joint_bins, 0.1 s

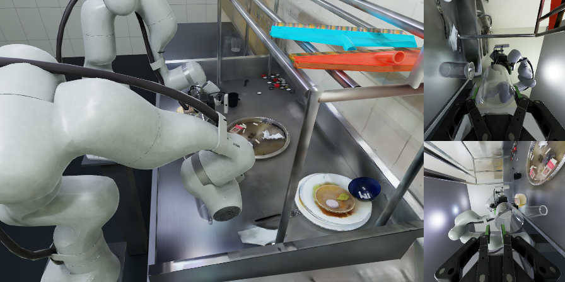R joints 86 -24 -82 -152 82 113 -57, 379 -19 305, 1 100 -1, 1 -1 -100, 30. L joints 36 6 -26 -149 -79 87 66, 380 100 262, 0 -100 1, 0 1 100, 82. Camera 284 -774 850, 11 79 -61, 99 -13 1

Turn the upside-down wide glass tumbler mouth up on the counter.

128 128 128 128 128 128 128 88 128 129 128 128 127 128 129 121
